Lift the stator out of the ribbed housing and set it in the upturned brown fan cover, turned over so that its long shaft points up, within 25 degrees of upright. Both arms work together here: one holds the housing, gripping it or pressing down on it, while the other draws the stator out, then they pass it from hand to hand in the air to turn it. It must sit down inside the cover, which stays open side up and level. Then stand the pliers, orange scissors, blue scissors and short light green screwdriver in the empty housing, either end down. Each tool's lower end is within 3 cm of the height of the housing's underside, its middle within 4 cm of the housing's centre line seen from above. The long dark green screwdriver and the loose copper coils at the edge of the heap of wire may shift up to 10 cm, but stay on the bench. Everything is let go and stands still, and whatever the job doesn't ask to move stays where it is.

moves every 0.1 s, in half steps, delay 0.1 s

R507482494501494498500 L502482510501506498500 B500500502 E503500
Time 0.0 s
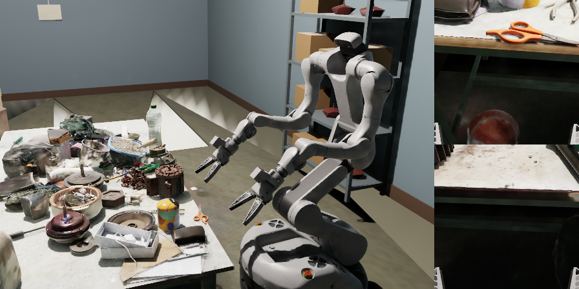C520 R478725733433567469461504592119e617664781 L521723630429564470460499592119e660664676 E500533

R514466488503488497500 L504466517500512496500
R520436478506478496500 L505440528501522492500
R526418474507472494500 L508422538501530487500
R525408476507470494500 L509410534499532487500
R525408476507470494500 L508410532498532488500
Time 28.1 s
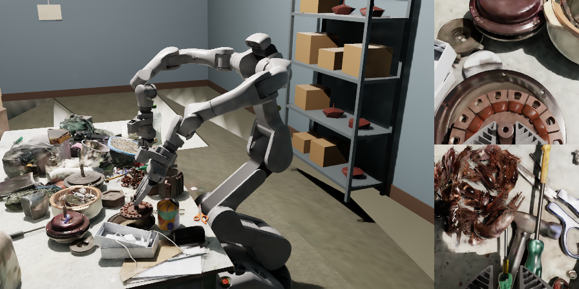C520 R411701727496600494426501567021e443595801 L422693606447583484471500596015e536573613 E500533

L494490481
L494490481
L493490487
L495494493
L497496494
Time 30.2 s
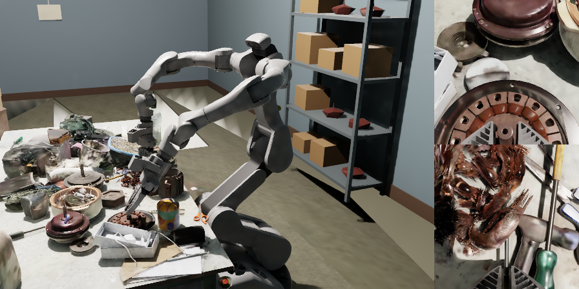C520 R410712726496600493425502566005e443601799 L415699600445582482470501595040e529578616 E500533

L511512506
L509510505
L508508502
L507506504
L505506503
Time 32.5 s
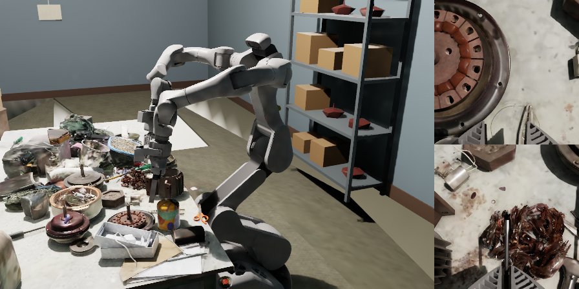C520 R418687706480591464422507562005e449595815 L436701628485599495494504600036e515570627 E500533

R557420399450490544496 L511522522502506488500
R570428406449490541496 L503508506
R590454419446496526496
R604474426443498511497 Le491492513
R595498448454502498497 Le492490516
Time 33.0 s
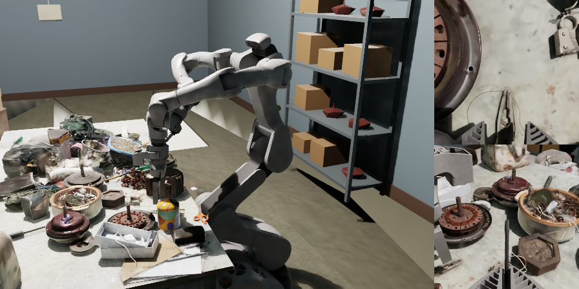C520 R431667680455551427415501553002e459607826 L439706632494600498499502600036e507573635 E500533

R582512464464502490500e527578492 L485490503
R545514483481502492500e518548496 L496498500
R522522500495502493500
R503504499
hold
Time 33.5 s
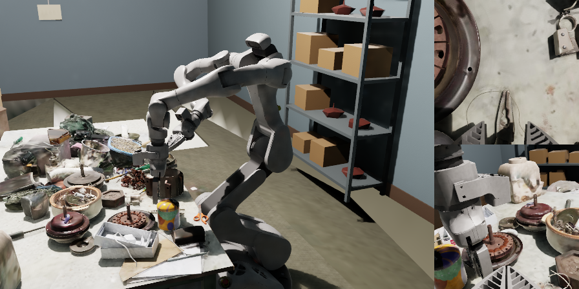C520 R443668674455536418416515553000e464619825 L438705632494600497499502600036e506572637 E500533

hold
hold
hold
hold
R487510511514496498514
R472520524529492497506
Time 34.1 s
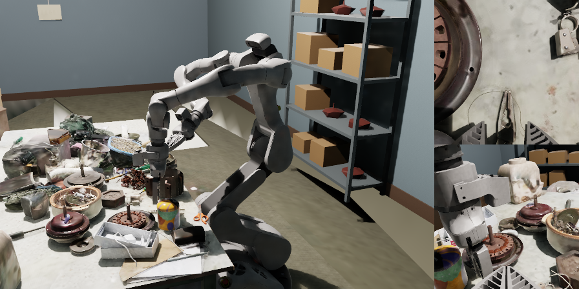C520 R443670675456540420416514553002e462616825 L438705632494600498499502600036e506572637 E500533

R445516544546486495507
R428522564559482490500
R415510584559484486512
R412508598559488479510
R424508611555496472512
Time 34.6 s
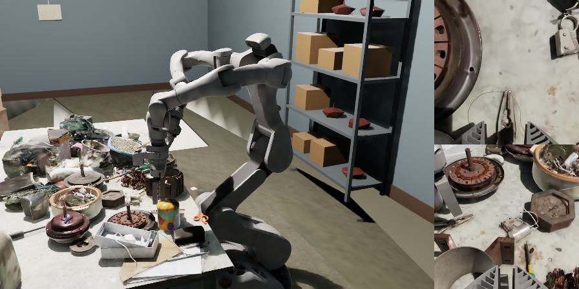C520 R431680691474577442412505546013e456601824 L438705632494600498499502600036e506572637 E500533

R436508618551504468508
R452510622549516471505
R464516625550526474500e467474442
R475512595538526484500e478478457
R486514570528522490500
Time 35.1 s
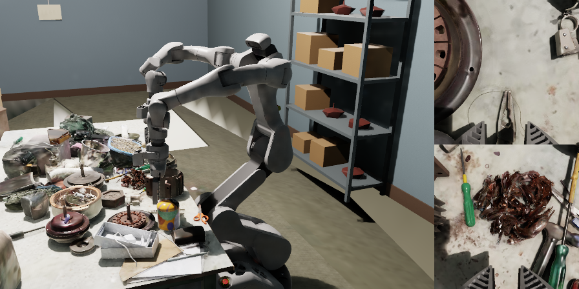C520 R420687726495599487422504562022e446590811 L438705632494600498499502600036e506572637 E500533

R491500529513512498500
R490494502
R500496496
R502496496
R503496499
